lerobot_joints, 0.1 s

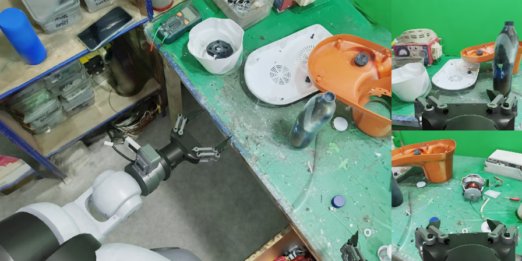R joints -85 41 20 136 60 -36 35, 413 -218 123, 79 10 -60, 13 -99 1, 90. L joints 101 -78 -34 -129 -11 15 2, 410 211 129, 95 -15 -29, -15 -99 1, 90. Camera 107 26 999, 28 23 -93, 64 -77 0
{"right_j1.pos": -85.0, "right_j2.pos": 41.3, "right_j3.pos": 20.4, "right_j4.pos": 136.4, "right_j5.pos": 59.8, "right_j6.pos": -35.6, "right_j7.pos": 35.0, "right_grip.pos": 100, "left_j1.pos": 101.4, "left_j2.pos": -77.8, "left_j3.pos": -34.0, "left_j4.pos": -129.1, "left_j5.pos": -11.0, "left_j6.pos": 15.2, "left_j7.pos": 1.7, "left_grip.pos": 100}

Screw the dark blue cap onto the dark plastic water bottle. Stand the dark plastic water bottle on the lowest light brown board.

{"right_j1.pos": -83.9, "right_j2.pos": 39.7, "right_j3.pos": 20.5, "right_j4.pos": 136.2, "right_j5.pos": 60.3, "right_j6.pos": -37.3, "right_j7.pos": 33.5, "right_grip.pos": 100, "left_j1.pos": 100.9, "left_j2.pos": -77.6, "left_j3.pos": -33.9, "left_j4.pos": -129.5, "left_j5.pos": -11.0, "left_j6.pos": 16.7, "left_j7.pos": 1.8, "left_grip.pos": 100}
